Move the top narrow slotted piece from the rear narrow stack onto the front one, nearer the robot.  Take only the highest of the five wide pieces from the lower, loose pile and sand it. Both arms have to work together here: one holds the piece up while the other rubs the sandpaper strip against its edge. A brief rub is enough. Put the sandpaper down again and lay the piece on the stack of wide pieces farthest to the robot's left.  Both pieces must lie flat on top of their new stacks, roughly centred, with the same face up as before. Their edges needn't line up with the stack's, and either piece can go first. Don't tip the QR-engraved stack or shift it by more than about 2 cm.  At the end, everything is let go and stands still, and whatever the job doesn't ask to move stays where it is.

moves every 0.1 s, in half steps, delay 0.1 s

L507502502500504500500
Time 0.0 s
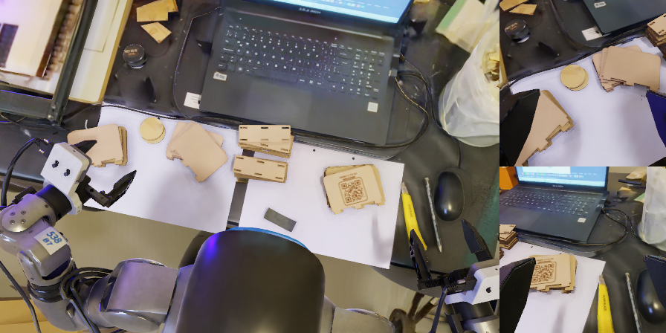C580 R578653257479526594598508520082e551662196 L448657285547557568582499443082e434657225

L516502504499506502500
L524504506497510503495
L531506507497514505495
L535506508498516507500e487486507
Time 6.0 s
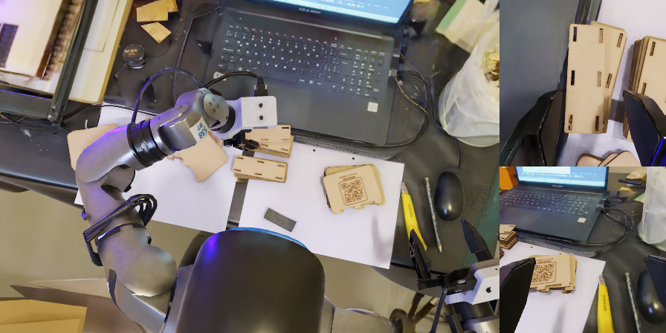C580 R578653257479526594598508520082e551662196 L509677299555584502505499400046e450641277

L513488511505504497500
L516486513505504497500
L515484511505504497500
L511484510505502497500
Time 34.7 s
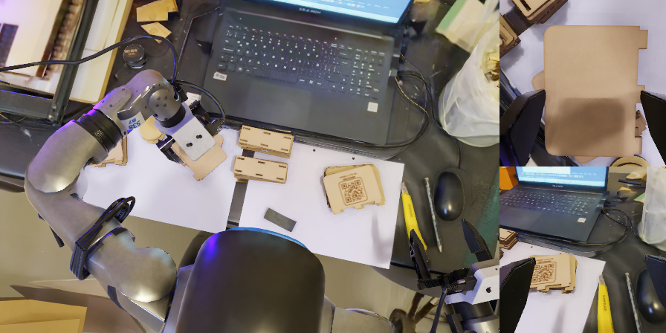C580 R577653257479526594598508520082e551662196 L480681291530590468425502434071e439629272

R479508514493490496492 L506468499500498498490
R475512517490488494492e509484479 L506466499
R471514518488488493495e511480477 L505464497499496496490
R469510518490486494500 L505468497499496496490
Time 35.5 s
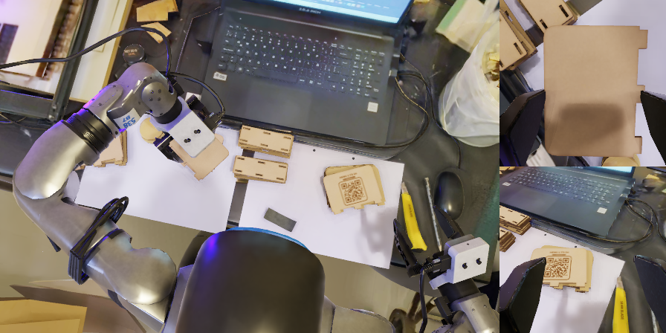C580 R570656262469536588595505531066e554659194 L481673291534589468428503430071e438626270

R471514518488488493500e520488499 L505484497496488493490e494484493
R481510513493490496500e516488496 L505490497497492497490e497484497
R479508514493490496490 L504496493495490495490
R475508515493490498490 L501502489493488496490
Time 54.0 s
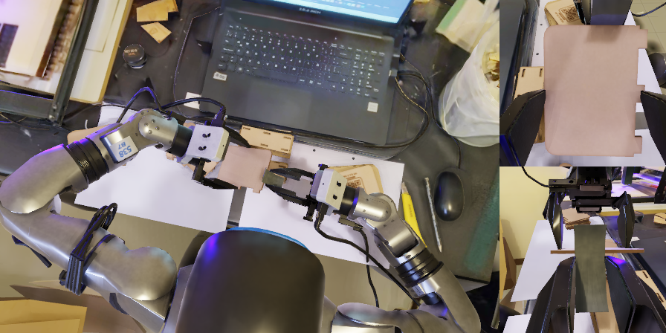C580 R511659276405511528529502596022e577647222 L502666281584549476474498404071e433625264

R507508521 L501496498
R507508519 L501496498
R502508508 L501498498
R499508494 L501496498
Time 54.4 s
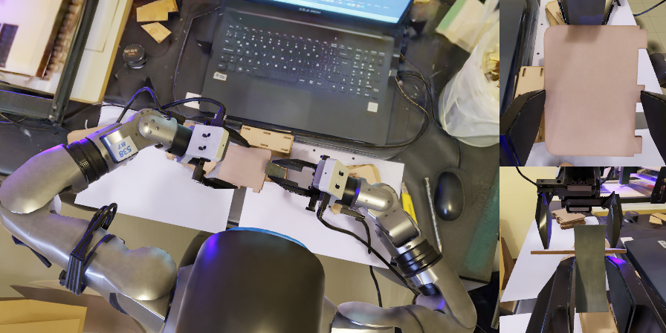C580 R512660279405511528528502596022e577648225 L502666281584549476474498404071e433625264

R493506479 L501496498
R490506469 L504498499
R489504472 L504496499
R490504476
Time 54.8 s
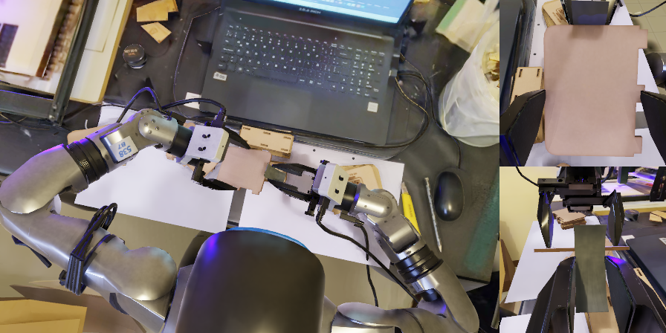C580 R511660277405511530530504595022e577648223 L501666280583549475472497404071e433625264

R490504478
R495506489
R498504500e494512500
R502506516e490514511
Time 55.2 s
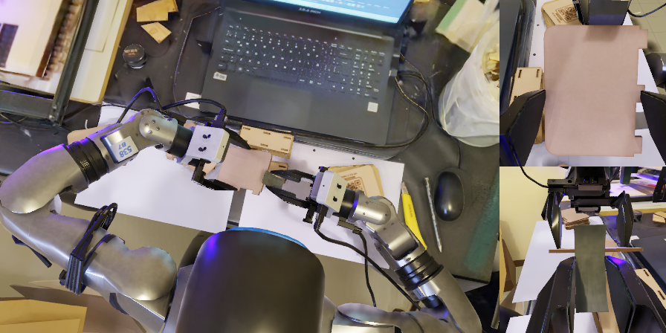C580 R510660275405511530530503595022e577647221 L502666280583549475472497404071e433625264

R506506525
R508510525
R508510523 L501498496
R507510521
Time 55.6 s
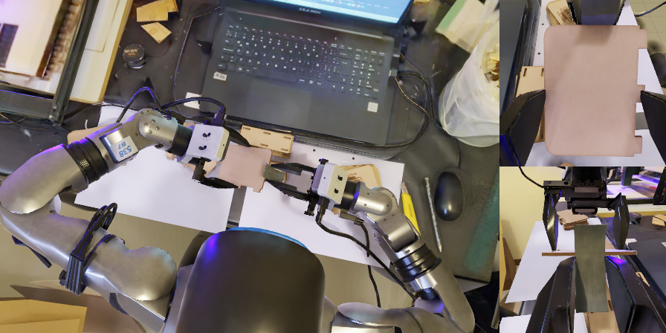C580 R511659278404511528528502596022e576649223 L502666281584549477474498403071e433625264

R504510509
R499510496
R497508486
R493508481
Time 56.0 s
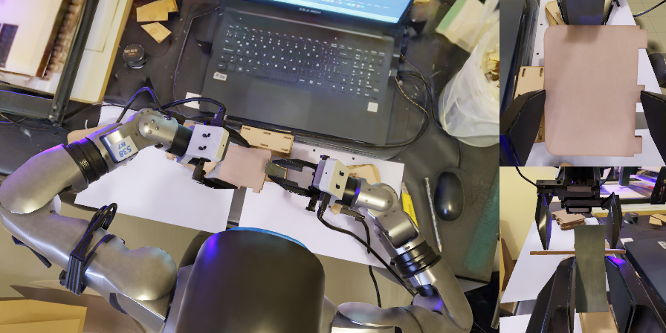C580 R512659279405511528528502596022e576649224 L502665281584549476474498404071e433625264

R493508479
R493508479
R493508479
R491508482
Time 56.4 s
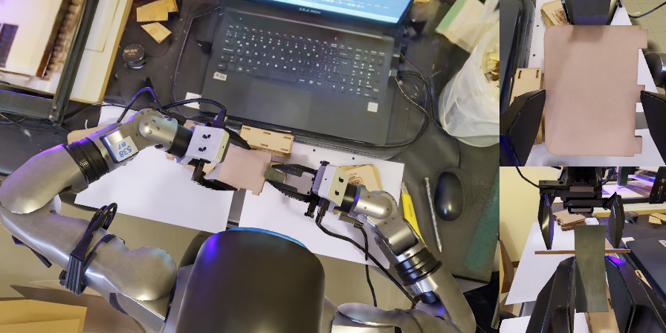C580 R511659277405510530531503595022e576649222 L502665280583549474472497404071e433625264

R491508482
R491508482
R491510482
R496510491
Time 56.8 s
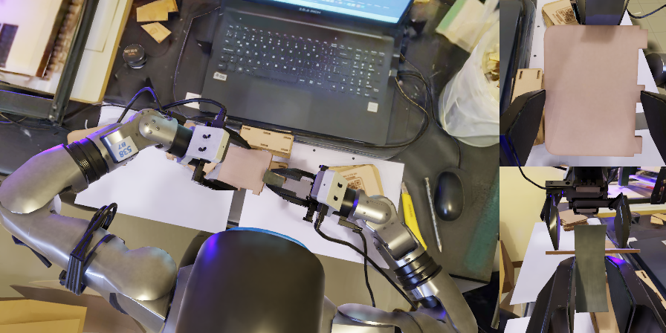C580 R511659275405510530531502595022e577648221 L502665280584549475472498404071e433625264

R497510497
R498510500
R499510502
R501510504
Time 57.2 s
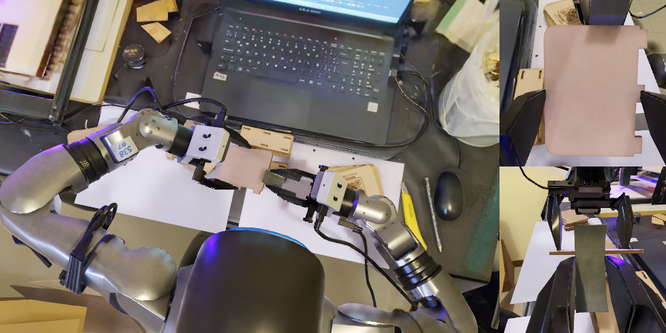C580 R511659275405510530530502595022e577648221 L502665281584549475473498404071e433625264

R501510506
R504508507
R506508509
R504508507
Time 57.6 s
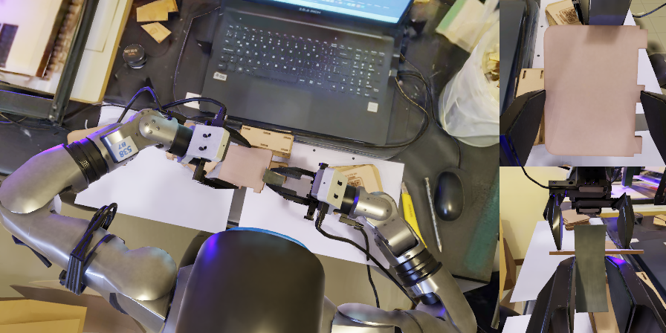C580 R511659276405511528528502596022e577648222 L502665281584549476473498404071e433625264

R503508505
R500508502
R501508504
R500508502
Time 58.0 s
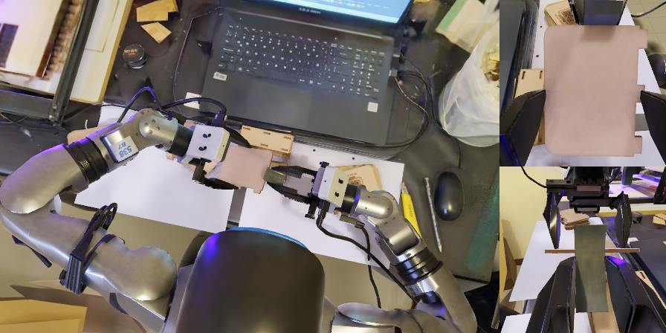C580 R511659276405511528528502596022e577648222 L502665281584548476473498404071e433625264

R500508502
R500508502
R500508502
R500508502
R500506502
R502506501
R502504501
R500504502
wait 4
R504500499 L494500501
R507498496 L488502503
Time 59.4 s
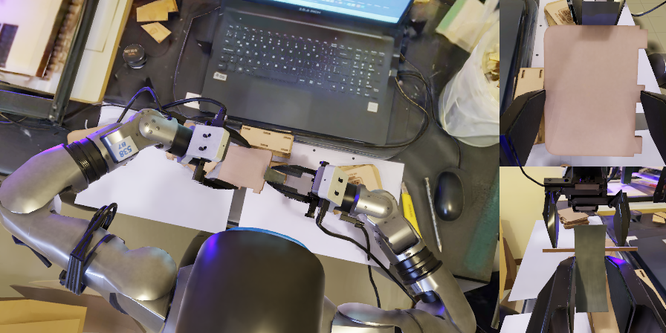C580 R511660277405511528529503596022e577648222 L502665281584549476473498404071e433625264

R511498495499500496490 L479504505
R510496491499500494490 L469508510501496504490
R510494489499500494490 L462512514500494508490
R506490490501500496490 L460516514499492511490
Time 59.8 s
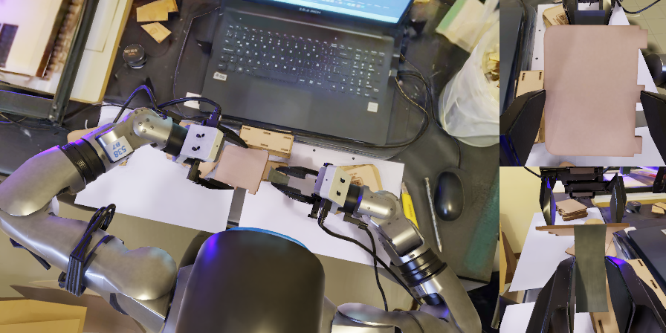C580 R513661276406517529530504595022e577647221 L500664281585547474471500404071e432625263

R504492491500500494490 L458518513497490513490
R502494491500500492490 L455520511498488515490
R500496492498500492490 L455520511498488515490
R500498492498500492490 L455520511498488515490
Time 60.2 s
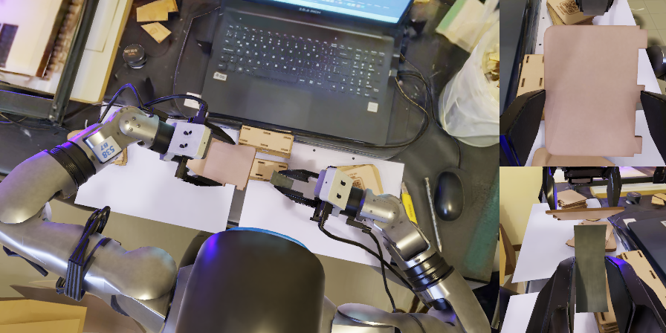C580 R514662275407523530531504595022e579644221 L494665282584550477474499403071e431623261

R499498490498500492490 L455520511498488515490
R499498490498500492490 L453520510498488515490
R498496492499500494490 L457518509496490516490
R498496492499500494490 L455518509496488516490
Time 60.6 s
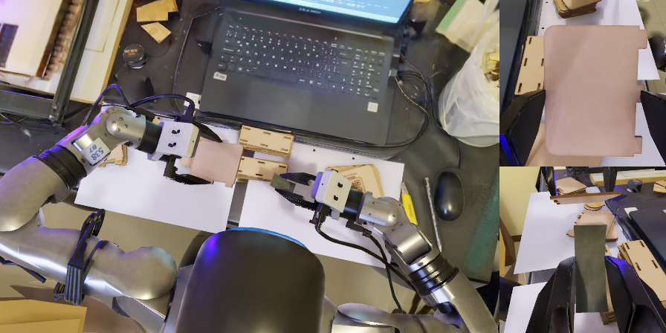C580 R515664274409530530533505594022e580642220 L489666283582554481478499402071e430622258

R498498492498500492490 L455518509496488516490
R498498492498498492490 L451520510498486517490
R498498492498498492490 L452520508498486517490
R498498492498500492490 L451520508498486517490
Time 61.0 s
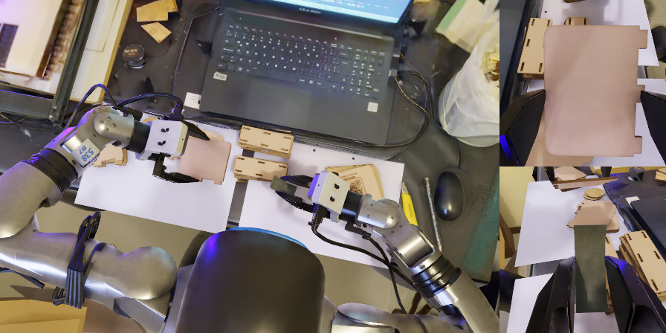C580 R515665273412536530534505594022e581640220 L483667285580558484482498402071e429620256

R498500490498500492490 L452518508496486516490
R498500490498500492490 L451518508496486516490
R496498493 L456518507495488514490
R496498493499498494490 L456518507496488516490
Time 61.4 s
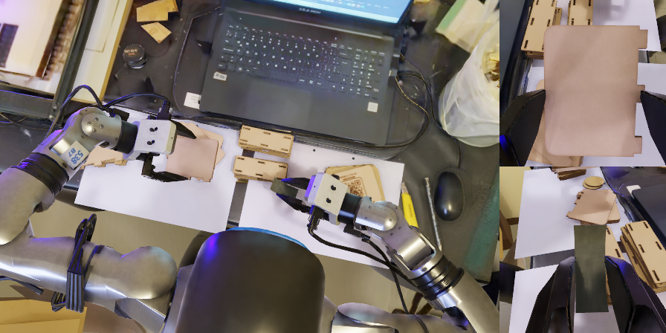C580 R516667272415542530536505593022e581638221 L478668286577562487486497401071e428619254

R496498493499498494490 L454518507496488516490
R498500490498498492490 L448518507496486517490
R498502490498500492490 L448518507496484517490
R498502490496500491490 L448518507496484517490
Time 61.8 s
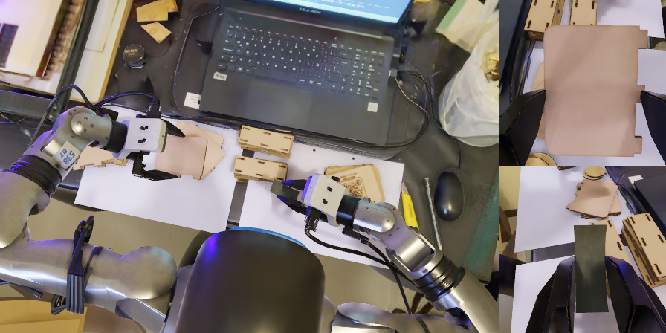C580 R516668271417547530536505593022e582637221 L473669287574566490490497401071e428618253

R498502490496500491490 L448518507496486516490
R497502488496500491490 L446518507496486516490
R498500490499498494490 L452516506498486515490
R496500491499498494490 L451516504496486516490
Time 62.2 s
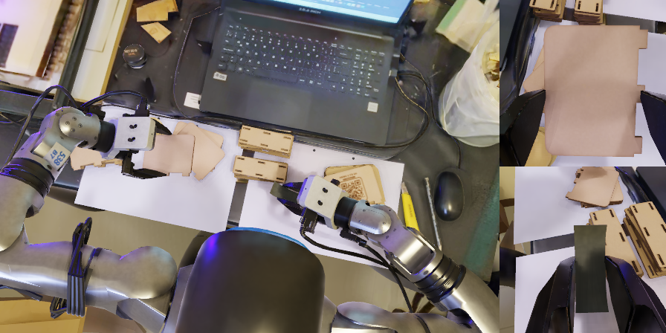C580 R516669270421554530538505592022e582636222 L467670288571570493494496400071e428617252

R498500492497500495490 L451516504496486516490
R498502490496500493490 L448516505496484516490
R498504490496500491490 L446516505496484517490
R498504490496498491490 L445516503496484517490
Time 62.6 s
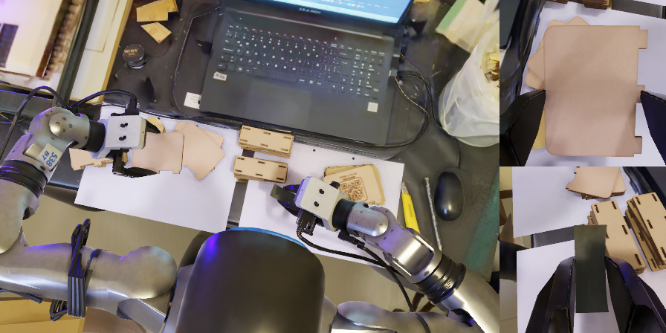C580 R517670270424558529539505592022e582635223 L463671289568573496498496400071e428617251

R497504488496500491490 L445516503496486517490
R497504488496500493490 L443516504496484516490
R496502491497500495490 L450516504495486514490
R496502493497498495490 L449516503495486514490
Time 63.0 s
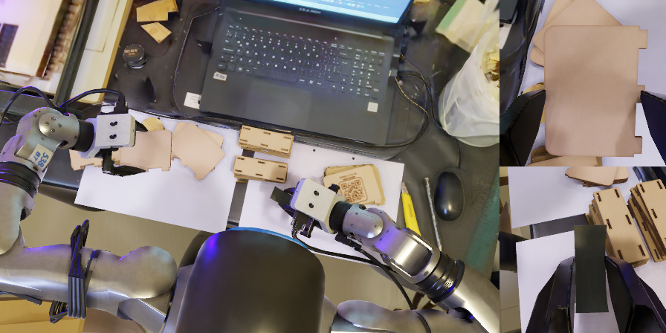C580 R517672268429565528540504591022e582635225 L457672290564577499503497400071e427616250

R496502491497498495490 L449514503496486516490
R495504489496500493490 L447516501496484517490
R495504489496500493490 L445516502496484517490
R495504489494500493490 L443516502496484517490
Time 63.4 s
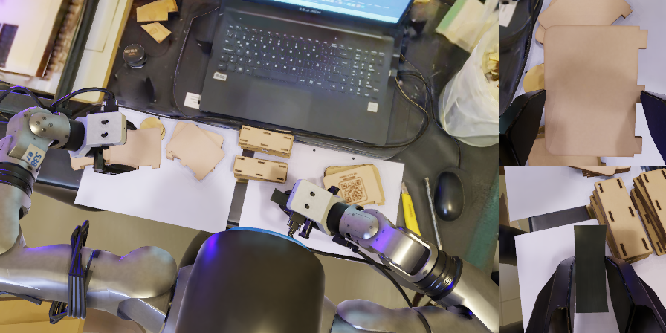C580 R517674268433569528541504591022e582635227 L452673291560580502507497400071e427616250

R498506490494500493490 L441514503496484517490
R498506490494500493490 L443514502496484516490
R498504490496500493490 L451514500495486514490
R495506489496500493490 L450514498495486514490
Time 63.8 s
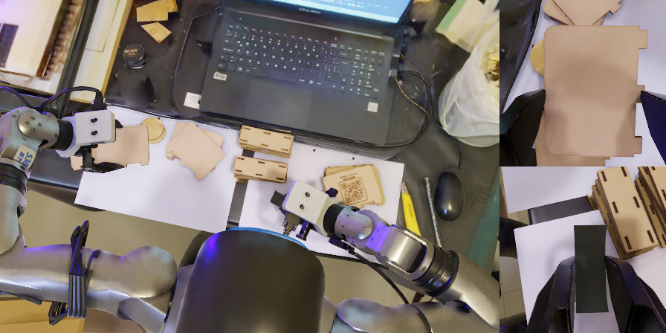C580 R518675267438574526542504591022e581636229 L446674292555583505512498401071e427616250

R495508487496500493490 L448514499494484516490
R495510487494500493490 L444516500494484516490
R497512486494500493490 L442516500494484516490
R495512487494500493490 L442516498496484516490
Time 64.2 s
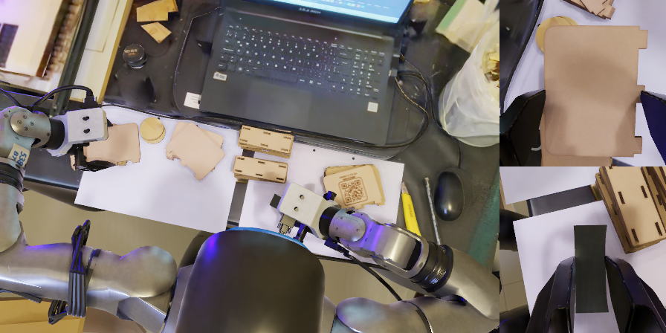C580 R518677265442578525543503590022e581637232 L441675293551585507516499401071e427617251

R495512489496500493490e495500520 L442514498496484517490
R495510489496500493490e495498520 L446514497496484516490
R495516487494500493490 L451516496495486514490
R494520485493500496490 L457518494495486512490
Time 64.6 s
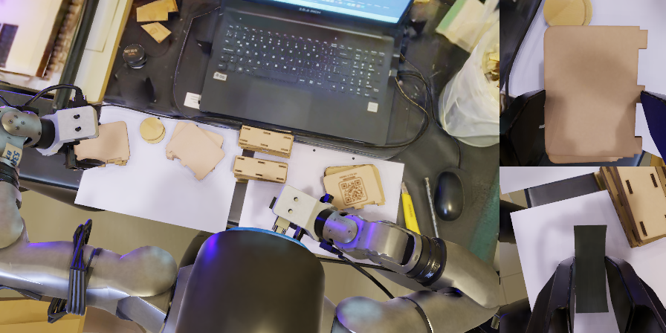C580 R518680264447582524544502590022e579638235 L435677294547588509520500402071e427618252

R495520487495502495490 L462518495495488512490
R496518491497502495490 L464516495497488511490
R493518487495502495490 L464516495497488511490
R495516489495502495490 L463514493496488509490
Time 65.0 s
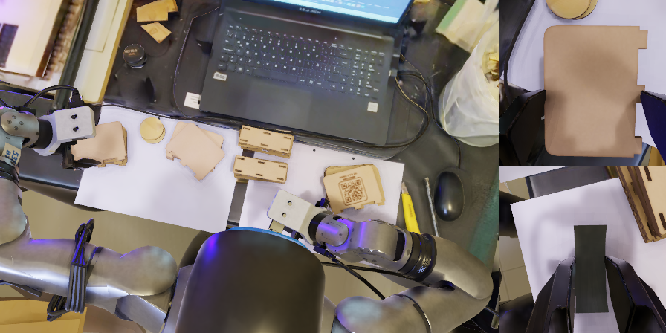C580 R517683262451584523544502590022e578640236 L433678294545589509521500402071e428619253

R496514491 L466514494496488509490
R497508495498500499490 L467510494496488509490
R495508497 L471512493496490507490
R495508497498500500490 L473514492496490507490
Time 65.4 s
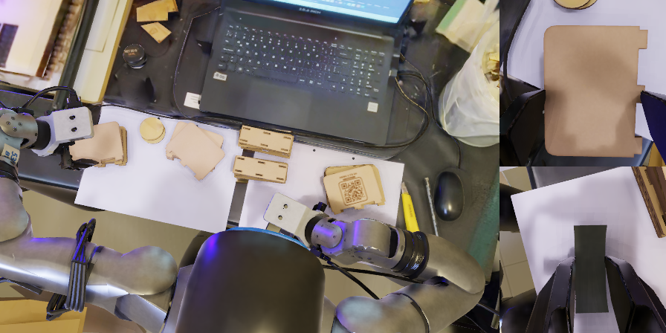C580 R517686260454586521545503589022e577642238 L431680295543590510522500403071e428620253

R495508497 L473514492496490507490
R496510499500502500490 L473512492496490507490
R495508497 L473512492496490507490
R495508497 L475512492496490507490
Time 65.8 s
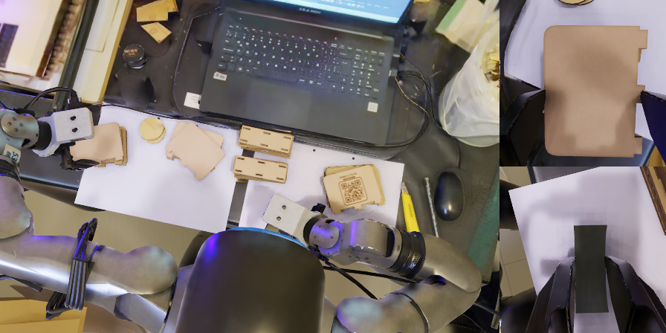C580 R517687260455587520545502589022e576643238 L431681295543590510522500403071e428621254

R498508499498502500490 L475512492496490507490
R496506499 L475512492496492507490
R493506498 L473512492496492507490
R495506497 L473512492496490507490
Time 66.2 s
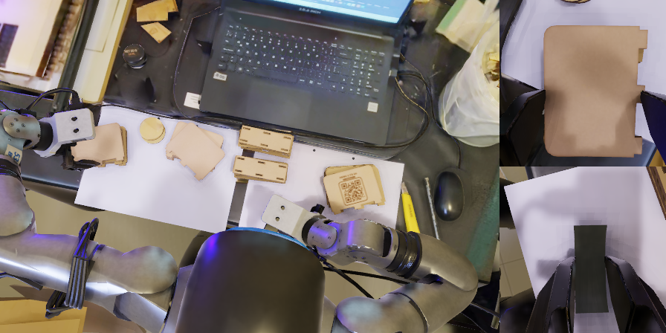C580 R517689260456588520545502589022e576644237 L431682295543590510522500402071e428621254

R496506499 L473510492496490507490
R496506499 L473512492496490507490
R494504500 L473512492496490507490
R494506500 L473514492496490507490
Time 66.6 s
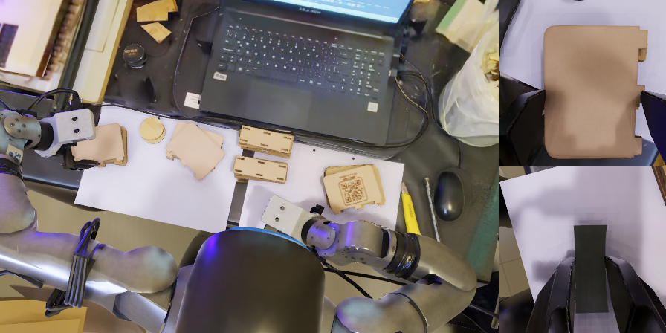C580 R517690260456588520546502589022e575645237 L431683295544589510522500403071e428622255

R496506499 L473512490496490509490
R495504497 L475512490496490509490
R497504497e499496504 L476510487494492508490
R497504495e500496506 L476510485492492508490
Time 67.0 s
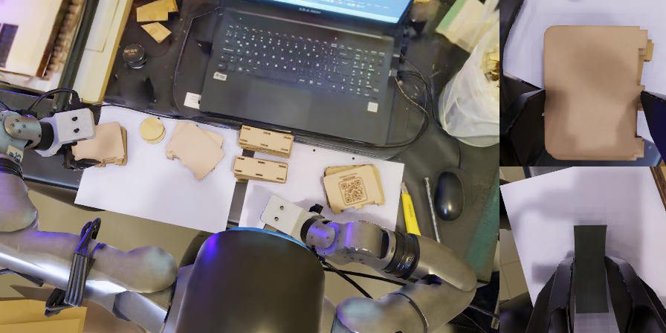C580 R516690260455587521545502589022e575645237 L431684296544589511523501403071e428623255

R499504494 L476510485492492508490
R499504496 L474510488494492508490
R499504496 L474510488494492508490
R499504496 L476510487494492508490
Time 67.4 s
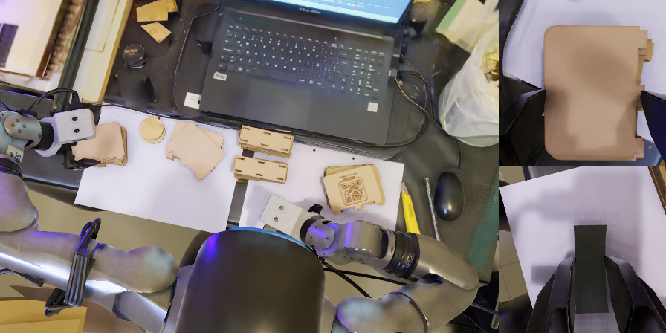C580 R516690260455587522545501589022e576644237 L431684296544589511523501403071e428623255

R499504494 L476510487492490508490
R499504494 L476510485492490508490
R499504496 L476510485492490508490
R499504496 L476510485494492508490
